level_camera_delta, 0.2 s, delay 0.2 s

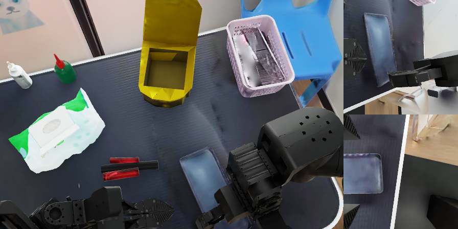R 133 760 60, 5 99 -13, -92 0 -40, 108. L -13 736 69, 77 62 15, 19 0 -98, 0. Camera 827, 0 93 37, 100 0 0

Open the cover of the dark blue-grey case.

R498506498500500500499 L495502497500500500500
